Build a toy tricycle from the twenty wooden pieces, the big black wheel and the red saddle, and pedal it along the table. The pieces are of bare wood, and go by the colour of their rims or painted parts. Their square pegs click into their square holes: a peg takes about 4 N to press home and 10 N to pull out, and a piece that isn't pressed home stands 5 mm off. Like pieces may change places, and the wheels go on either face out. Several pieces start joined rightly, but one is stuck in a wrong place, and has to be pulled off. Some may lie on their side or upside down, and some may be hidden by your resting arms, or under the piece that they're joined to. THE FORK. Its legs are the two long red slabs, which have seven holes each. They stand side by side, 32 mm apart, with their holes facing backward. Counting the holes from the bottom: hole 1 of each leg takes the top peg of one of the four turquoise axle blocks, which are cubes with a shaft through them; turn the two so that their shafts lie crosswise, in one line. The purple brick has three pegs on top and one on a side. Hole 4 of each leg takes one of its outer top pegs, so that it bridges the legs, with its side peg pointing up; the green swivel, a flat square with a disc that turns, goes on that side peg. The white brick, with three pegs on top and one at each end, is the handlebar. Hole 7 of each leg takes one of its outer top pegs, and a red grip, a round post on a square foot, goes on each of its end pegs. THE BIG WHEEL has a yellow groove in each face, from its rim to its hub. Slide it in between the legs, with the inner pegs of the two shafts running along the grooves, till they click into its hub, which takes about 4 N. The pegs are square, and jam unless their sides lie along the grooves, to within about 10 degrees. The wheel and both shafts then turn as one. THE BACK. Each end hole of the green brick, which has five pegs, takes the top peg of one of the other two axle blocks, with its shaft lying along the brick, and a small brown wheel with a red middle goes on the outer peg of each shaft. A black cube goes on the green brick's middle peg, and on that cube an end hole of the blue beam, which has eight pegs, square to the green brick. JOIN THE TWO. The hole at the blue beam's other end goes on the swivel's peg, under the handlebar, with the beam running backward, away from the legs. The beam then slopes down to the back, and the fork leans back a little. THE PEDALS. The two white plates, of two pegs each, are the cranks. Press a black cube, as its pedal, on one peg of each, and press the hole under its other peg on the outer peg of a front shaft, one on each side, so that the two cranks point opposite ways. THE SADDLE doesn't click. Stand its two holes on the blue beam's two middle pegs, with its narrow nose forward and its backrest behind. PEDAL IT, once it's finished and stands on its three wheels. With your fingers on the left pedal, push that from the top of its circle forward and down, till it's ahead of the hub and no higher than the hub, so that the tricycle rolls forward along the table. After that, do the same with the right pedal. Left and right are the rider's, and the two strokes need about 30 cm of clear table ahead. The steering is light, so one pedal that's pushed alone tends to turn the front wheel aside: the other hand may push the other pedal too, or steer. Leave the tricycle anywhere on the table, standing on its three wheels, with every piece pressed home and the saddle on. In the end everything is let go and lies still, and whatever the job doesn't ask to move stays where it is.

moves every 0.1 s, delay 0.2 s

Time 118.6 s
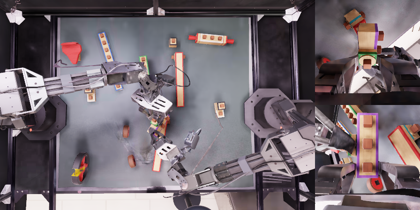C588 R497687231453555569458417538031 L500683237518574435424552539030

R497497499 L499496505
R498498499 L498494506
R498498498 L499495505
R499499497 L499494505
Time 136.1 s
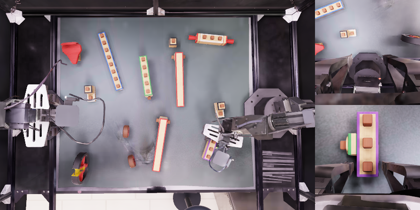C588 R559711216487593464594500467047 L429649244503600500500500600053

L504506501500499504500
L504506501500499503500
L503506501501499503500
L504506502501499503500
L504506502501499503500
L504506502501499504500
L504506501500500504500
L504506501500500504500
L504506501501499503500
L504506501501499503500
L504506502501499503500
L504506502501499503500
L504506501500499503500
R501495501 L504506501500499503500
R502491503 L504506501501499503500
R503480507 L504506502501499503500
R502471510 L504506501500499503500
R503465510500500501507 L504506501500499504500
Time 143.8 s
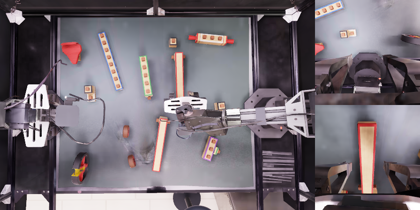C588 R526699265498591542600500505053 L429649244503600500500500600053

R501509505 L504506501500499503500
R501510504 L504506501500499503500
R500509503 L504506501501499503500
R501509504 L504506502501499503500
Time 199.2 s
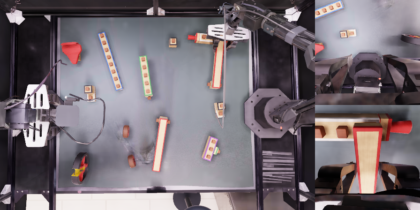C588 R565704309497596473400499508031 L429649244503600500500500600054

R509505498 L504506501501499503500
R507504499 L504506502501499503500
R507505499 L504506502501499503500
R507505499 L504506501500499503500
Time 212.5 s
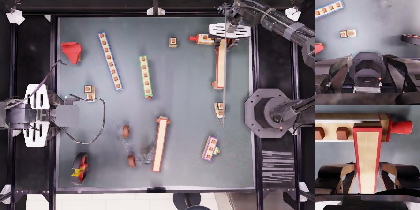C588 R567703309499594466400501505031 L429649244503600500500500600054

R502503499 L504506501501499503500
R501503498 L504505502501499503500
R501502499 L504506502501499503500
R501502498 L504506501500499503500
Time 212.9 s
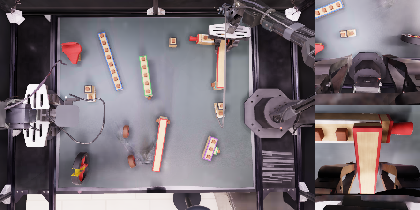C588 R567704308499594466400501505031 L429649244503600500500500600054

R501502498 L504506502501499503500
R501502499 L504506501501499503500
R501502499 L503506501500499504500
R501502498 L504505501500499503500
R501502499 L504506502501499503500
R501502499 L504506502501499503500
R501502499 L504505501501499503500
R501502499 L504506502501499503500
R501502498 L504506501500499503500
R501502499 L504505502501499503500
R501502498 L503506502501499504500
R501502498 L504505502501499503500
R501502499 L504506501500499503500
R502502498 L504506501500499503500
R501502498 L504505501501499503500
R501502499 L503506501501499504500
R501502499 L504506502501499503500
R501502499 L504506502501499503500
R501502499 L504506501500499503500
R501502498 L504506501500500503500
R501502499 L504505501500499503500
R501504499 L504505501501499503500
R501505499 L504505502501499503500
R501506499 L504506502501499503500
R501507499 L504506502501499503500
R502507499 L504506501500499503500
R501508499 L504505501500499503500
R501508499 L504506502501499504500
R501508499 L504506502501499503500
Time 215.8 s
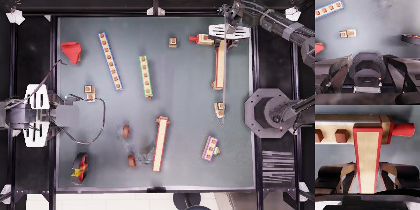C588 R567705309499594466400500505031 L429649244503600500500500600054

R501509498 L504506501501499503500
R501510499 L503506501500499504500
R501511499 L504506501500499504500
R500500500 L504506501501499503500
L504506501501499503500
L504505502501499503500
L504506502501499503500
R500496500 L504506502501499503500
R500492499 L504505501500499503500
R500478500 L504505501500499503500
R498466501 L504506502501499503500
R494461500503496502490 L504506502501499503500
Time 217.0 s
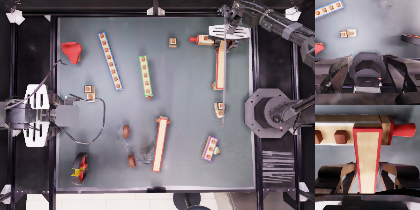C588 R567706308499594465400501505031 L429649244503600500500500600054

R490463498505492503490 L504505501501499503500
R486472493505486504490 L504506502501499503500
R483477489506482504490 L504505501500499503500
R482480488506480504490 L504506501500499503500
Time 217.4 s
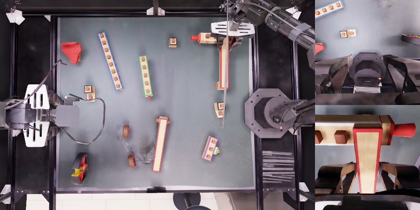C588 R567696307501594465400501500031 L429649244503600500500500600054

R482482487506480504490 L504505502501499503500
R483483487505480504490 L504506502501499503500
R483483487506480504490 L504506501501499503500
R484483486505480504490 L504506501500499503500
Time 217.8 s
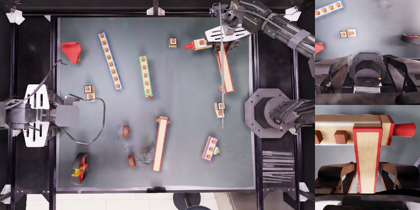C588 R562691302505595469402498480031 L429649244503600500500500600054

R484483485505480504490 L503506501500499504500
R485484485505480504490 L503506502501499504500
R485484485505480504490 L504506502501499503500
R486486484505480504490 L504506501501499503500
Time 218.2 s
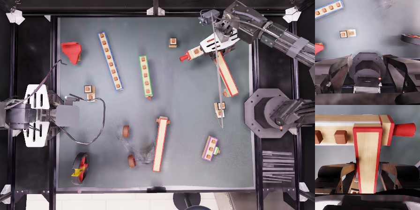C588 R558688296509596474411496454031 L429649244503600500500500600054

R487486484505480504490 L504505501500499503500
R488487483504480504490 L504506502501499503500
R489488482504480503490 L504506502501499503500
R489489482504480503490 L504505502501499503500
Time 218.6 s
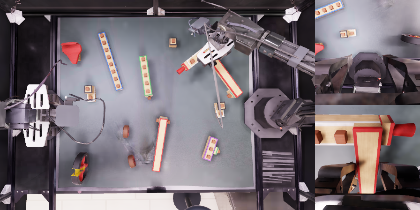C588 R554684291511598481425495434031 L429649244503600500500500600054

R490490481503480503490 L504506501500499503500
R491490480503480503490 L504506501500499503500
R492491481503481503490 L504505502501499503500
R492491481504480503490 L503506502501499504500
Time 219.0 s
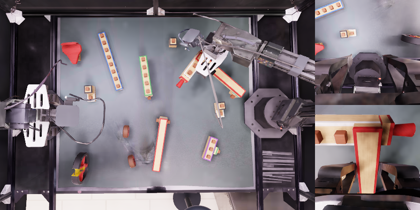C588 R550682285512598486443496418031 L429649244503600500500500600054

R491491481504480503490 L504506501501499503500
R492492480503480503490 L504506501500499503500
R492492480503480503490 L504505502501499503500
R493493481503480502490 L504505502501499503500
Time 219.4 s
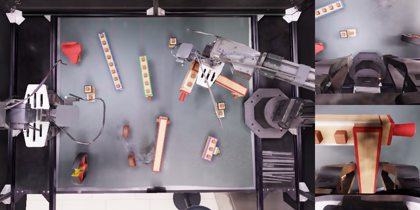C588 R548680279512599492463497407031 L429649244503600500500500600054

R493493481503481503490 L504505501500499503500
R494494481503480503490 L504506501500499503500
R494494480503480502490 L504505502501499503500
R494494480503480502490 L504505502501499503500
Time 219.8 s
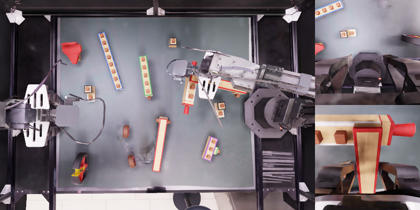C588 R546678272512599498486499401031 L429649244503600500500500600054

R495495480503481502490 L504505502501499503500
R495495480503480502490 L504506501500499503500
R495496480503480502490 L504506501500500503500
R496496480502480502490 L504506502501499503500
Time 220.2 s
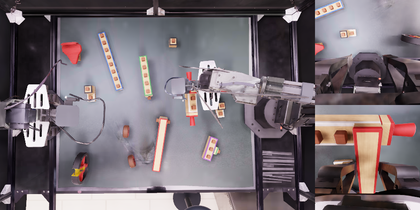C588 R545677267511599503507502400031 L429649244503600500500500600054

R496496480502480502490 L504505501501499503500
R497497480503480502490 L503506501501499504500
R497498480503481502490 L504506501500499503500
R497498480503480502490 L504506501500499503500
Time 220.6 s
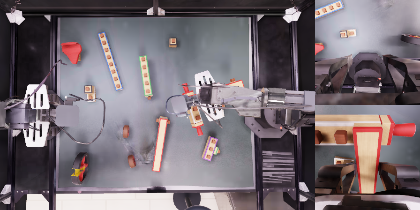C588 R544677260509599508533505406031 L429649244503600500500500600054

R497498480502480502490 L504506502501499503500
R498498480502480502490 L504505502501499503500
R498498480502480502490 L504505501501499503500
R499499479503480502490 L504506501500499503500
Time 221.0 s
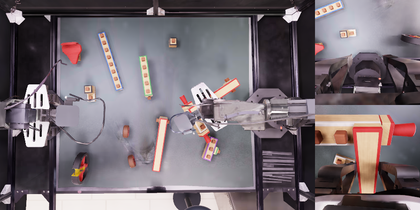C588 R543677253505599512555507417031 L429649244503600500500500600054

R499500479503480502490 L503506502501499504500
R499500479503480501490 L504505502501499503500
R499500480502480501490 L504506502501499503500
R500500480503480501490 L504506501500499503500
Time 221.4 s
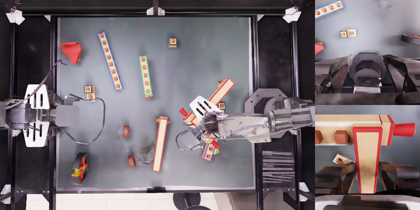C588 R543677246501599516573510432031 L429649244503600500500500600054

R501501480503480501490 L504505501500499503500
R501501479503479502490 L504506502501499503500
R501502479502479501490 L503506502501499504500
R501502479502480501490 L504505502501499503500
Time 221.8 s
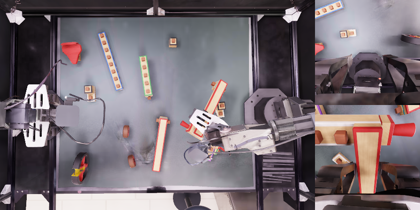C588 R544678241498598518585511449031 L429649244503600500500500600054

R502503479503480501490 L504505502501499503500
R503503479503480501490 L504505501500499503500
R503503479503479501490 L504506501500499503500
R504503479503479501490 L504506502501499503500
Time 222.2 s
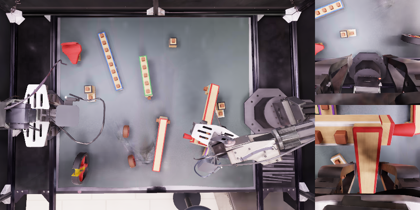C588 R545679233492598520596513475031 L429649244503600500500500600054

R504504480503479501490 L504505502501499503500
R505504480503479501490 L504506501501499503500
R505505480503480501490 L504505501500499503500
R506505479503479501490 L503506502501499504500
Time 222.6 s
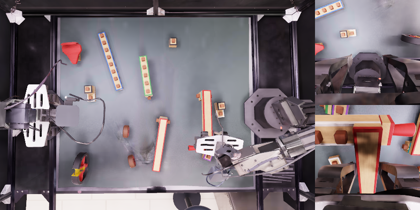C588 R546681228488597521599513497031 L429649244503600500500500600054

R506505479503479500490 L504505502501499503500
R506506479503479500490 L504506502501499503500
R507506479503479501490 L504506501500499503500
R509508480503479500490 L504505501500499503500
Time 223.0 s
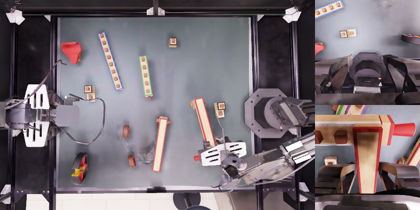C588 R548683220482596521596512525031 L429649244503600500500500600054

R509507480504479500490 L504505501501499503500
R510508481504479500490 L504505502501499503500
R510508481504479501490 L504506502501499503500
R511510481504478500490 L504506501500499503500
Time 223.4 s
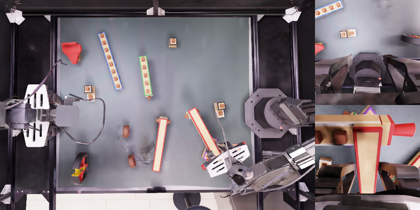C588 R551686214477595520587511548031 L429649244503600500500500600054

R512509481504478500490 L504505501500499503500
R512509481504478500490 L504505501501499503500
R513511482504478500490 L504505502501499504500
R513511483504479500490 L504505501500499503500
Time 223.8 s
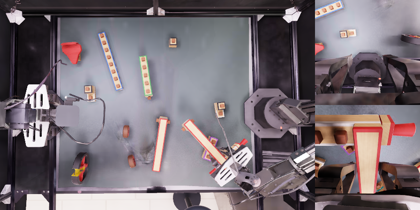C588 R554688209473595518574508567031 L429649244503600500500500600054

R513511485504481500490 L504505501500499503500
R510508489503486500490 L504506501501499503500
R509508491503488500490 L504506502501499503500
R507507493503490499490 L504505502501499503500
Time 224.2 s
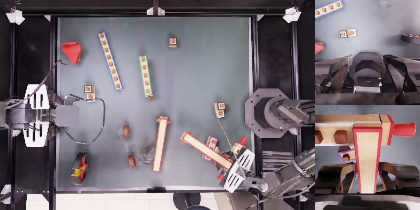C588 R559691203469594514555506583031 L429649244503600500500500600054

R507507493503490499490 L504506501500499503500
R507507494503491499490 L504506501500499503500
R506507494502492500490 L504505502501499503500
R506506495502492500490 L505505502501499503500
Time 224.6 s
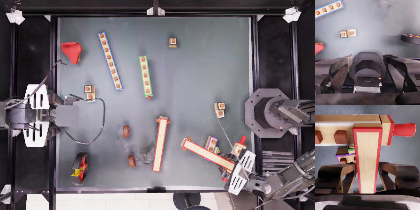C588 R561693200468594512543503590031 L429649244503600500500500600054

R506506495502492500490 L504506502501499503500
R505505497502494500490 L504506501500499503500
R503503498502497500490 L504506502501499503500
R502503499 L504505501500499503500
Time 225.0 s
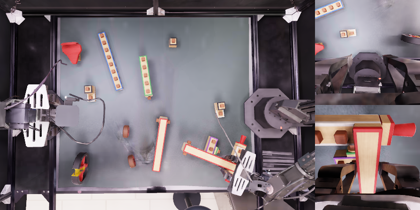C588 R563694199466594511536502593031 L429649244503600500500500600054

R502503499 L504505501501499503500
R501502499 L504505502501499503500
R501502499 L504506501500499503500
R501502499 L504506501500499504500
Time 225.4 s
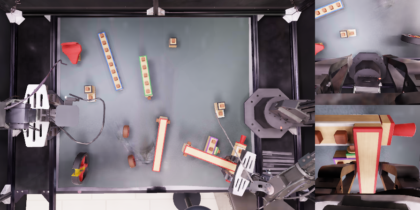C588 R563695198466593511535501594031 L429649244503600500500500600054

L504505502501499503500
R501502499 L504505502501499503500
R501502499 L504505501501499503500
L504506502501499504500
L504505501500499503500
L504505501500499503500
L504506501501499503500
L504505502501499503500
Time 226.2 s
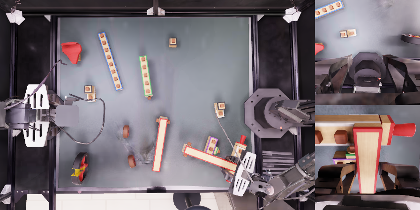C588 R564695198466593512534501594031 L429649244503600500500500600054

L504505502501499503500
L504506502501499503500
L504506501500499503500
L505505501500499503500
L504505502501499503500
L504506502501499504500
L504506501501499504500
L504506502501499503500
L504506501500499503500
L504505502501499503500
R499504500501499501490 L504505502501499503500
R499508499502499502490 L504505501500499503500
R499510499502499502490 L504506501500499503500
R500509500 L504506501501499503500
R499505500 L504505502501499503500
R499505500 L504505502501499503500
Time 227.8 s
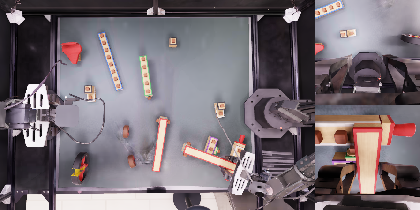C588 R564698198465593513534499594031 L429649244503600500500500600054

R499507500 L504506501500499504500
R499507500 L504506501500499504500
R499505500 L504505501501499503500
R499504500 L504506502501499503500
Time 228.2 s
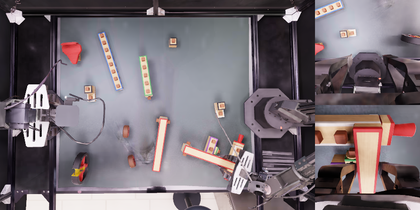C588 R564700198465592514533499594031 L429649244503600500500500600054

R499502500 L505505502501499503500
L504506501500499504500
L504506502501499504500
L504505501501499503500
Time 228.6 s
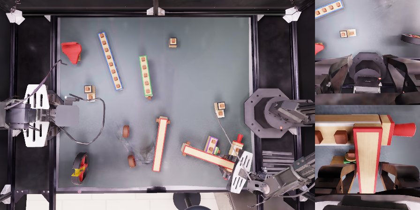C588 R563701198464592514533499594031 L429649244503600500500500600054

L504506501501499503500
L504505501500499503500
L504506501500499503500
L505505502501499503500
L504506501501499503500
L505505501501499503500
L505505501500499503500
L504506502501499503500
L504506501501499503500
L504505501500500503500
L504505501500499503500
L504506501501499503500
L505505501501499503500
L505505502501499503500
L504506501500499503500
L505505501500499503500
L504505502501499503500
L504506502501499503500
L504506501501499503500
L504505501500499503500
L504505501500499503500
R500502500 L505505502501499503500
R500505500 L505505502501499503500
R500507501 L504506501501499503500
R500508501 L504506501500499503500
R500508501 L505505501500499503500
R500508501 L504505502501499503500
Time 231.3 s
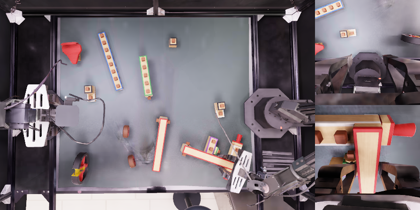C588 R563702198464592513533500594031 L429649244503600500500500600054

R500507502 L504506502501499504500
R500505502 L505505502501499503500
R501505503 L505505501500499503500
R501505503 L504506501500499503500
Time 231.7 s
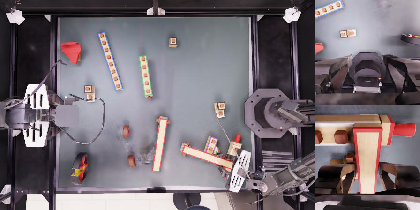C588 R563704198464592513533500595031 L429649244503600500500500600054

R501504502 L505505502501499503500
R501503502 L505505501501499503500
R500502502 L504506502501499504500
R500502501 L505505501500499503500
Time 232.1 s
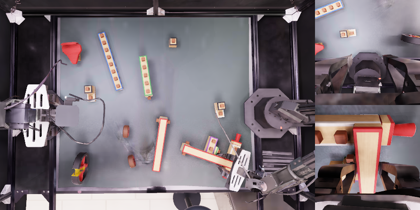C588 R563705198464592513533500595031 L429649244503600500500500600054

R500502501 L504506502501499503500
R500502501 L504506502501499503500
L505505501500499503500
L504505501500499503500
L504506502501499503500
R501502501 L504506502501499503500
L504506501501499503500
L504506501500499503500
L505505501500499503500
L505505502501499503500
L504506502501499504500
L505505502501499503500
L504505501500499503500
L504506501500499503500
L504506502501499503500
L505505502501499503500
L504505501501499503500
L504506501500499503500
L505505501500499503500
L505505502501499503500
L504505502501499503500
R500501499 L504506501501499504500
R500503498 L504506501500499503500
R500504498 L504506501500499503500
R500505498 L505505501501499503500
R501506498 L504506502501499504500
R501506498 L505505502501499503500
R501507498 L504506502501499503500
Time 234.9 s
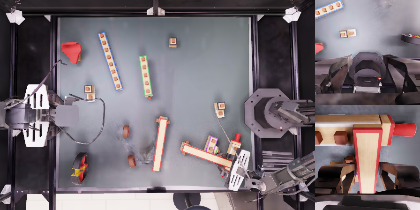C588 R563706199464592514533499594031 L429649244503600500500500600054

R501508498 L504506501500499503500
R500500500500500500490 L504505501500499503500
L504505501501499503500
L504506501501499503500
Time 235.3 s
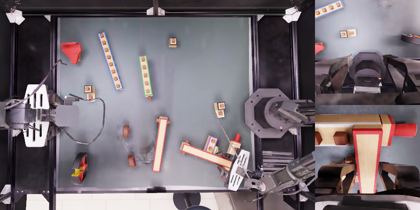C588 R563706199463592514534500594031 L429649244503600500500500600054

L505505502501499503500
R500501500500500500517 L505505501500499503500
R500500499500500500517 L504506501500499503500
R500501500500500500515 L504506501501499503500
L504505501501499503500
L504505502501499503500
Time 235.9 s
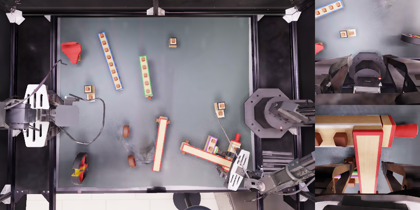C588 R563707199464592514534499594045 L429649244503600500500500600054

L504505502501499503500
L504505502501499503500
L505505501500499503500
L504505501500499503500
L504506501501499504500
L504505502501499503500
L504506502501499503500
L505505502501499503500
L505505501500499503500
L504506502501499504500
L505505501500499503500
L504506501500499503500
L504505501501499503500
L505505501501499503500
L505505502501499503500
L504506501500499503500
L504506501500499504500
L505505502501499503500
L504506501501499503500
L504506501501499503500
L504505502501499503500
L504505501500499503500
L504505501500499503500
L504505501500499503500
L504506502501499504500
L504505502501499503500
L505505501501499503500
R502495499 L504505502501499503500
R504491498 L504506502501499503500
R507481497500501500507 L504505501500499503500
R508473493499501500507 L504505501500499503500
